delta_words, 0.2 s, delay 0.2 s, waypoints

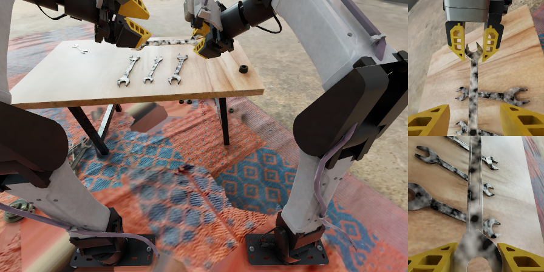R -16 185 482, -77 55 32, -9 -60 80, 30. L -125 126 424, 78 45 43, 13 56 -82, 41. Camera 554, 1 75 66, 100 -1 0

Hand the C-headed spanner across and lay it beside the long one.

R right 9 up 14 near 30 tipnear 9 cw 30 tipleft 11 close 30 L left 44 down 1 away 21 tipnear 1 ccw 17 tipright 6 open 1
